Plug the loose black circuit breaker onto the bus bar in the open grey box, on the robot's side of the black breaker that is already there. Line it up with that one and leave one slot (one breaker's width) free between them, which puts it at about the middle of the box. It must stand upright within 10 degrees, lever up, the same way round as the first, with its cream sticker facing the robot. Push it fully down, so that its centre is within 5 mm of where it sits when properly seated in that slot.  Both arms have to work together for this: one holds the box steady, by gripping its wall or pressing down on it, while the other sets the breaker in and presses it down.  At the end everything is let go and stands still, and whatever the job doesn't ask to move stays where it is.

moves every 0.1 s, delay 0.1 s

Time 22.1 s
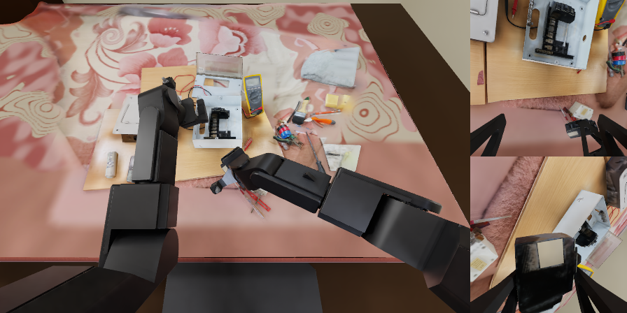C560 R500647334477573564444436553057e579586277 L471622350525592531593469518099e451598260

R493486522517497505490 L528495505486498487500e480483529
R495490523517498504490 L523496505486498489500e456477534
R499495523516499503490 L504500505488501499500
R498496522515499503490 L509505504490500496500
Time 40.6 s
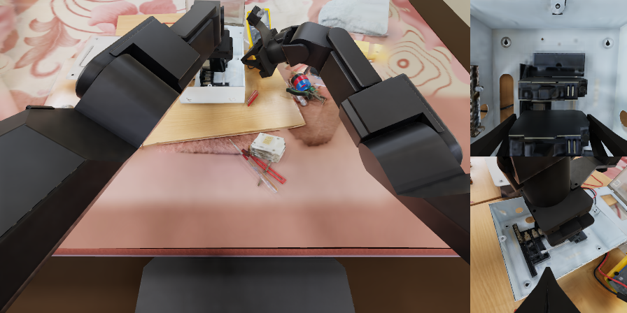C560 R507589379427555541543489590000e581568295 L484602397496593536600503503074e457547309

R495500498 L499497502
R496500498 L498498501
R496500498
R497500498
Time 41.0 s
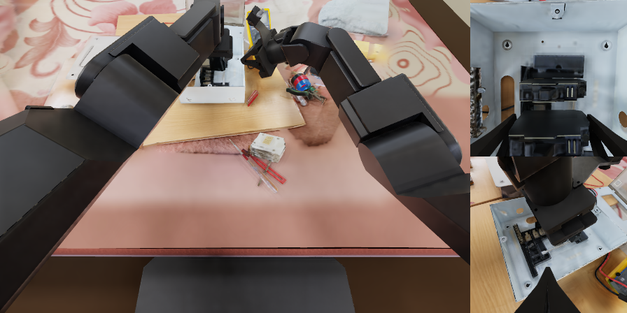C560 R506589379427555541543490590000e580568295 L484602398496593538600503503074e457547309

R498500498
R498500499
hold
hold
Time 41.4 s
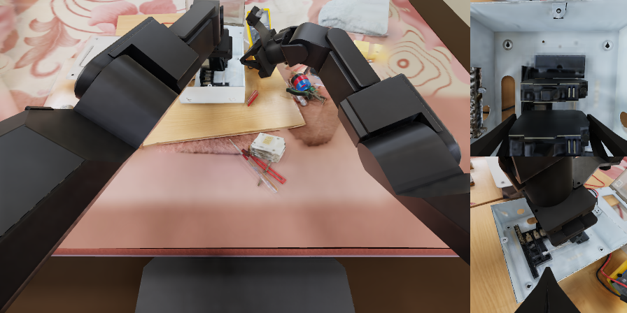C560 R506589379427555540543491590000e580568295 L484602398496593538600503503074e457548309

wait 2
R497511500 L501500500
R494522501 L501502500501501500490
R494530500499501499500 L501503499
R495529499 L501504499
R499525497 L500503500501501501490
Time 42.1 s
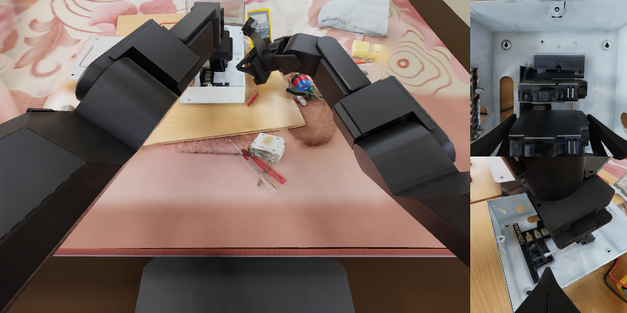C560 R503595380426553541542490590000e578568295 L484603398496592539600503502074e457548309

R503523496497501497500 L500503500
R506521495496501496500 L500503499
R506522494496501496500 L501503499
R504518495497501497500 L501502499
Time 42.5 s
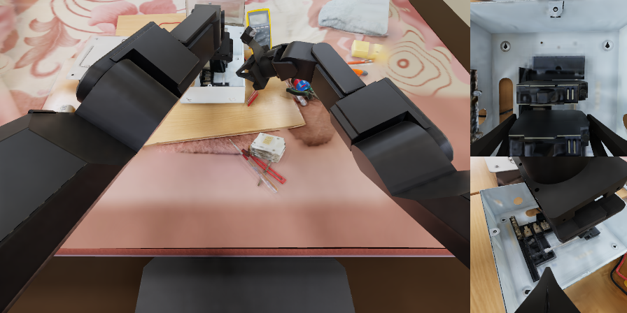C560 R503600380427555540543490590000e577568296 L484603398496591540600504501074e457549309

R505520494497501497500 L500502498
R506524493496501496500 L500502498
R507526492496501496500 L501502498
R508528492495501496500 L500502499
R509530491495501495500
R510533491494501495500
R510535490494501494500
R511535491494501494500
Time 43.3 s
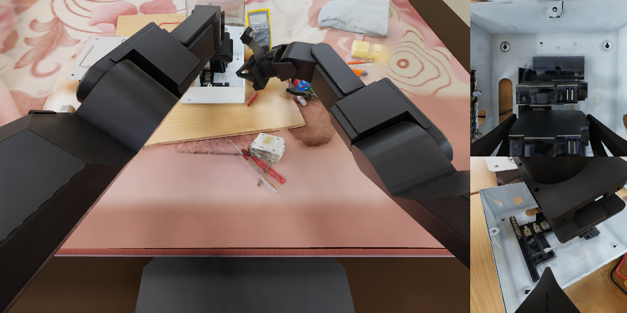C560 R503600380427555541543490590000e577568296 L484604398496591540600504501074e457549309

R510535491494501494500
R511535491494502494500
R511535490494502495500
R511535490494502495500
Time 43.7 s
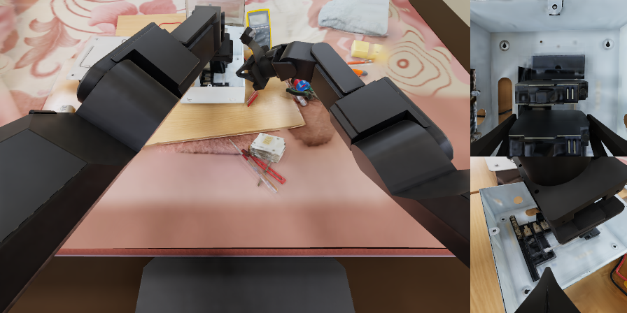C560 R503600380427555541542490590000e577568296 L484604398495592540600504501074e457549309

R511535490494501495500
R510535490493501495500
R511535490493502494500
R511535491494502494500
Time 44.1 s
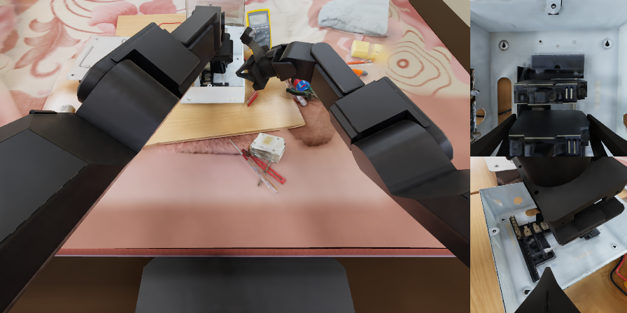C560 R503600380427556540542490590000e577568296 L484604398495592540600504501074e457549309

R511535490494502495500
R511535489494502495500
R511535489494501495500 L500501500
R510534489494501495500 L500503500501501500490
R510534489494501495500 L500503500
R510534489494501495500 L499503500
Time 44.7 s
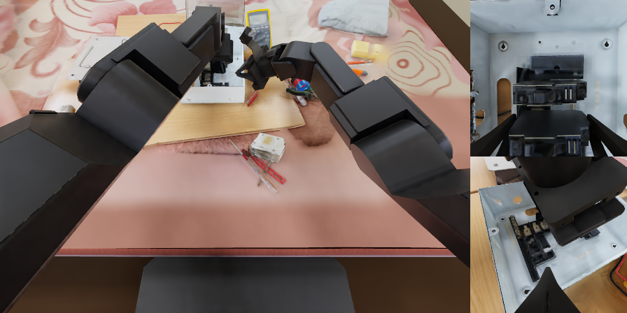C560 R503600380427556541542490590000e577568296 L485604398496591541600504501074e457549309

R510534489494502495500 L498505498
R510534489494502495500 L498506496499499500490
R509534489494501495500 L497507496
R509534489494501496500 L496506497498500500490
